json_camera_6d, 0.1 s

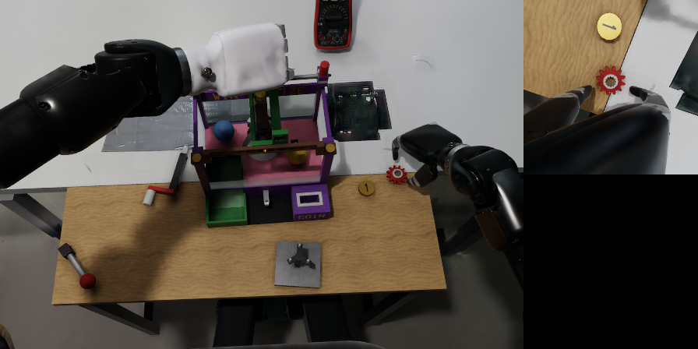R 267 -10 918, -13 46 88, -38 -84 38, 46, tips -6 80 170, -6 147 178, -16 97 119, -34 98 119, -51 98 109. L 5 -145 684, 15 -25 96, 98 -8 -17, 23, tips -14 94 169, -15 144 176, 1 103 122, 22 107 121, 38 110 118. Camera 872, -3 -40 -92
{"right": {"position": [0.267, -0.010, 0.918], "rotation": [-0.914, 0.285, -0.289, -0.383, -0.840, 0.385], "gripper": 0.046, "thumb": [-0.006, 0.080, 0.170], "index": [-0.006, 0.147, 0.178], "middle": [-0.016, 0.097, 0.119], "ring": [-0.034, 0.098, 0.119], "little": [-0.051, 0.098, 0.109]}, "left": {"position": [0.005, -0.145, 0.684], "rotation": [-0.118, -0.966, -0.232, 0.982, -0.078, -0.174], "gripper": 0.023, "thumb": [-0.014, 0.094, 0.169], "index": [-0.015, 0.144, 0.176], "middle": [0.001, 0.103, 0.122], "ring": [0.022, 0.107, 0.121], "little": [0.038, 0.110, 0.118]}}

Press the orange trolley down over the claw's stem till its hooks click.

{"right": {"position": [0.267, -0.010, 0.918], "rotation": [-0.914, 0.285, -0.289, -0.383, -0.840, 0.385], "gripper": 0.052, "thumb": [-0.006, 0.081, 0.170], "index": [-0.006, 0.146, 0.178], "middle": [-0.016, 0.097, 0.119], "ring": [-0.034, 0.098, 0.119], "little": [-0.051, 0.098, 0.109]}, "left": {"position": [0.019, -0.131, 0.698], "rotation": [-0.102, -0.970, -0.219, 0.980, -0.060, -0.192], "gripper": 0.000, "thumb": [-0.014, 0.094, 0.169], "index": [-0.015, 0.144, 0.176], "middle": [0.001, 0.103, 0.121], "ring": [0.022, 0.107, 0.121], "little": [0.038, 0.110, 0.118]}}
